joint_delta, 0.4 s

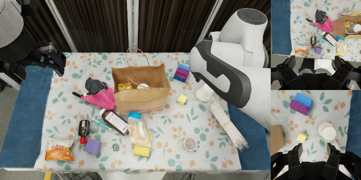R joints 0 8 -3 -123 1 131 -53, 555 -279 191, -1 0 -100, 7 -100 0, 54. L joints 0 -27 -3 -120 -2 93 -56, 404 221 464, 0 -1 -100, 14 -99 0, 85. Camera 200 -25 860, 40 4 -92, 6 -100 -2

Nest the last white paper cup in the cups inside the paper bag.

R481542489507507536470501 L500500500500500500500499
